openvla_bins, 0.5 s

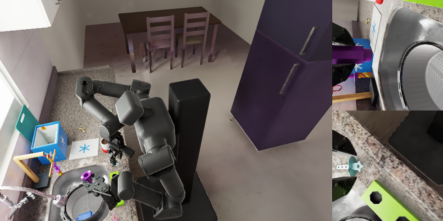R -315 319 1252, -12 69 71, -52 57 -64, 40. L -432 383 1108, -68 -6 73, -65 52 -56, 33. Camera 1164, 0 -73 -69

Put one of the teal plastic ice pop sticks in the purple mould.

133 130 131 133 124 123 94 128 128 128 128 128 128 0
